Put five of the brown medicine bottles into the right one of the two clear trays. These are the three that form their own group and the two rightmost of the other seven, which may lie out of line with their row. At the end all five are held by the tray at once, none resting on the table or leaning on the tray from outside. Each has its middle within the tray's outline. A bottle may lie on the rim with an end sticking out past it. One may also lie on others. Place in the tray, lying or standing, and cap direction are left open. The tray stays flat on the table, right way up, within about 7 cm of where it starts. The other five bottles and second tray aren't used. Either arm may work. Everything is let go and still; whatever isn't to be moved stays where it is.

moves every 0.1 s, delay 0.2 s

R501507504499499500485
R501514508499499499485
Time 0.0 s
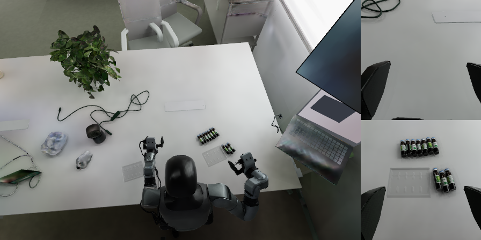C562 R568740320462558572590505543082e572736258 L458766361505533594600497496082e459758274

R504532518497497497492
R505545526496495496500
R507557533494493494500e503503514
R507563535492492493500e505502521
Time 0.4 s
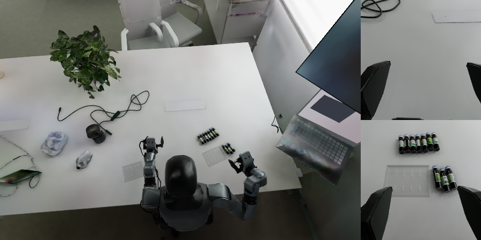C562 R569747324461560570589505544068e572737259 L458766361505533594600497496082e459758274

R506562534492492493500
R505559534494493494500
R506547530496495495500
R507537528497497497500
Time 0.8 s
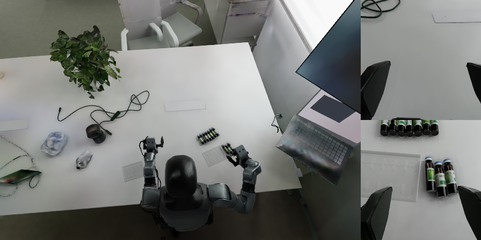C562 R571768336460568562586504551068e572739267 L458766361505533594600497496082e459758274

R506522522498498498500
R505512518
R503505509
R502500506
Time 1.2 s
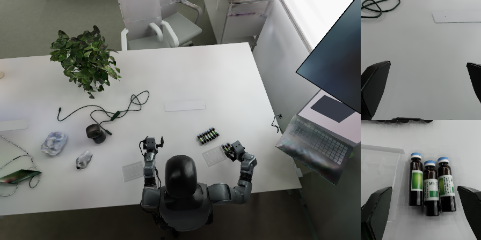C562 R572780345460571558584504554068e571741277 L458766361505533594600497496082e459758274

R501496504
R500494505
R499493505503499499500
R500493505503499499500
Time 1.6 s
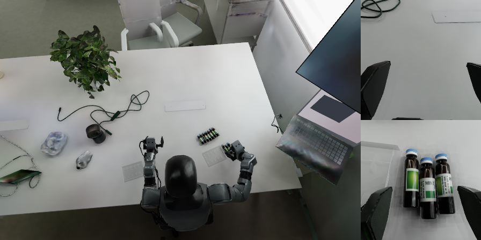C562 R573782346460572556584504554068e571741279 L458766361505533594600497496082e459758274

R500494505
R500497503
R500498502
hold
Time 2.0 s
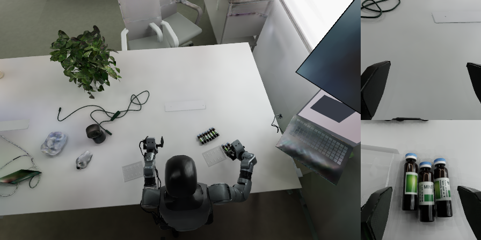C562 R572781347460572557584502555068e571741279 L458766361505533594600497496082e459758274

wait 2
R502505502
R503510504
R502515502
R500517499
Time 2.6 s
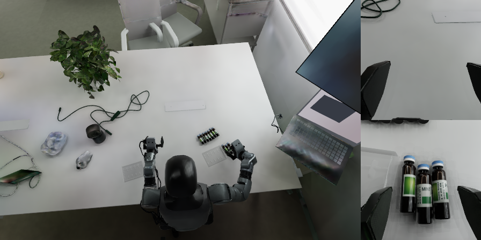C562 R573781348461571558584502554068e571741280 L458766361505533594600497496082e459758274

R498512498
R498507499
R498504499499499500494
R497503499499499500494
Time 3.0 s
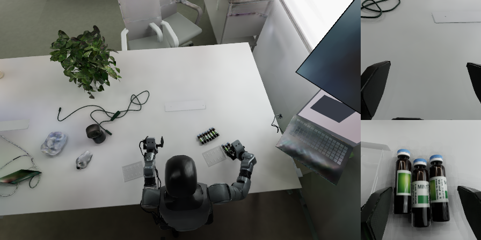C562 R574785348461571559584502554068e570741281 L458766361505533594600497496082e459758274

R497503499499500500488
R498502499499500500488
R499502499499500500488
R499502498499500500488
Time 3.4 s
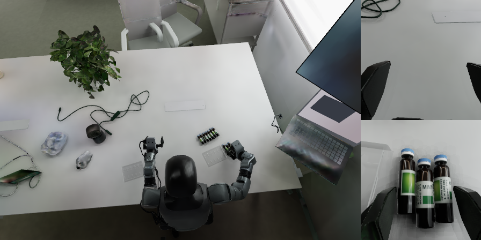C562 R573785348461571558584502554057e570741281 L458766361505533594600497496082e459758274

R499502498499500500494
R500502499499500500494
R500502499499500500494
R500502499499500500504
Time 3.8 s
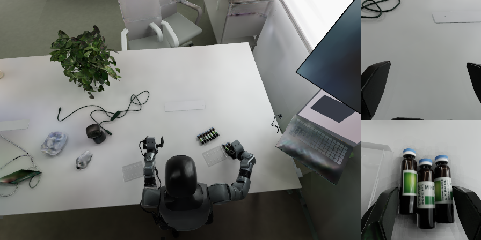C562 R573785348461571558584502554055e570741281 L458766361505533594600497496082e459758274

R500502499
R500501499
R500501499
R500501498
R500501499
R501494499
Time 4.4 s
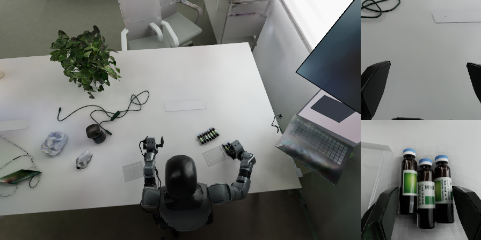C562 R573785348461571558584502555055e570741282 L458766361505533594600497496082e459758274

R501487499
R494473496500503500500
R487459497503506500500
R471463492505509500500
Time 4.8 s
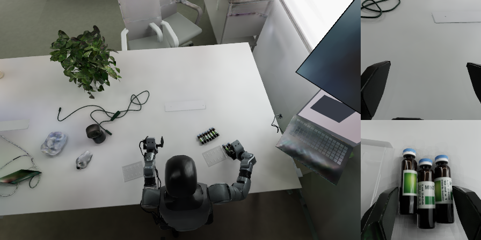C562 R573785347462574556585503553055e570741280 L458766361505533594600497496082e459758274

R458476487505510502500
R456486486504508502500
R466486490505506499500
R476490493504503499500
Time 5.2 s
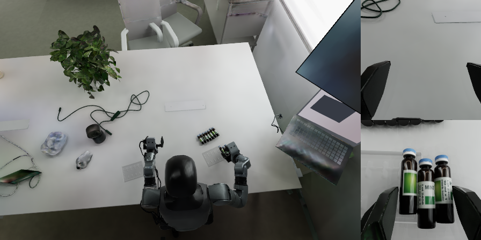C562 R563778341468574560590504544055e568744272 L458766361505533594600497496082e459758274

R484493495503501498500
R492494500503499499500
R495494502
R498495503
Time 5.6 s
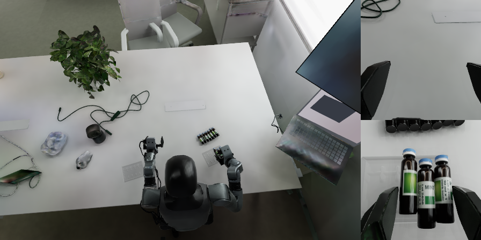C562 R555776337471573562592503540055e564747268 L458766361505533594600497496082e459758274

R498495503
R498495503
R498495503
R499496503
R500497502
R500498501
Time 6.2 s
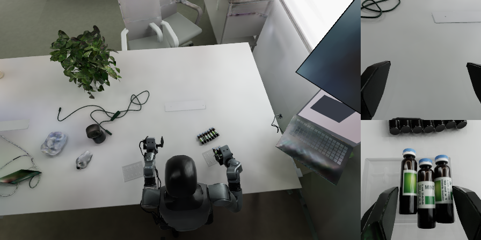C562 R555775337470572563591502541055e563747268 L458766361505533594600497496082e459758274

hold
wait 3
R500507501
R500514501500499500500
R500518500
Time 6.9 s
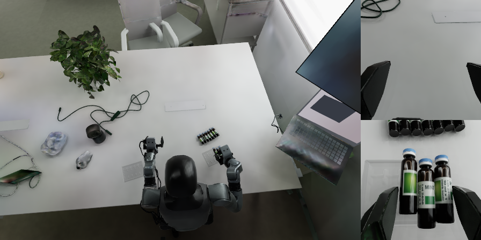C562 R555775338470571564591502541055e563747268 L458766361505533594600497496082e459758274

R500518499
R500511500499499499514
R501506500499499499512
R501503499499500499507
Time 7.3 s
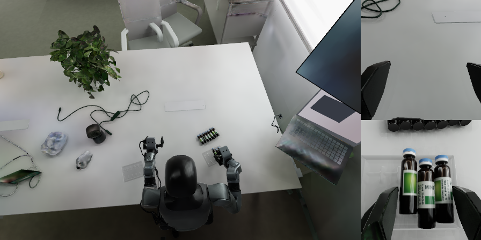C562 R554779338469571564591503542056e562748267 L458766361505533594600497496082e459758274

R501503499
R501502499
R500502499
R500502499
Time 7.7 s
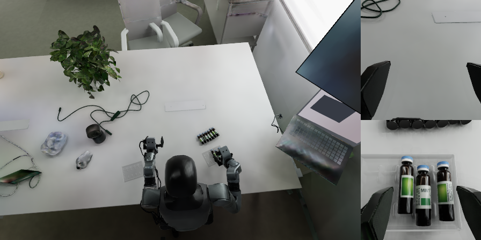C562 R554780338469571563591502542066e562748267 L458766361505533594600497496082e459758274

hold
hold
hold
R500493503
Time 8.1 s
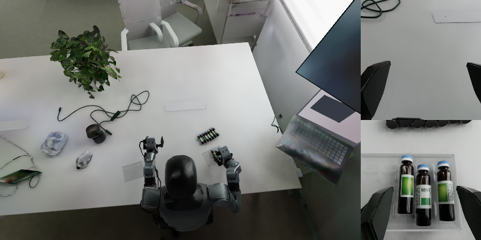C562 R554780338469571563591502542066e562748267 L458766361505533594600497496082e459758274

R500484507
R500484531500497500500
R500489552500494501500
R501500564498493501494
R501507564497493501494
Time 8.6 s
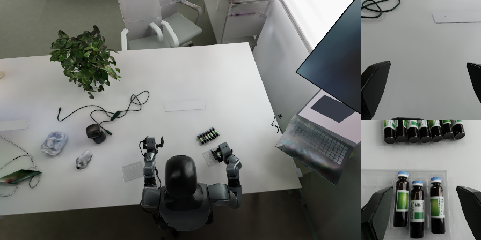C562 R554775345469571564590500544066e563746275 L458766361505533594600497496081e459758274

R500511556497494501488
R502514547497496500488
R503514531498498499488
R504513520499500499492
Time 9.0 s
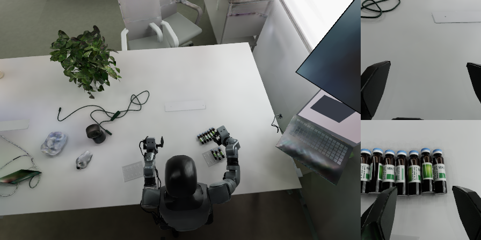C562 R553776368463571560586502551054e562741296 L458766361505533594600497496081e459758274

R502506510
R500500506
R499496504
R498494505
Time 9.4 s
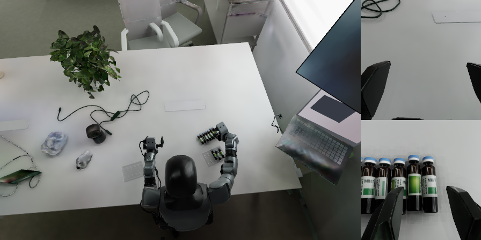C562 R554781374463573558586503551044e559736304 L458766361505533594600497496081e459758274

R498494504
R498494504
R498495504
R498496503
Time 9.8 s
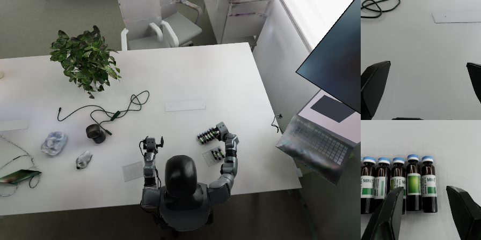C562 R554780374463572558586502551044e559736305 L458766361505533594600497496081e459758274

R499497502
hold
hold
R501504503
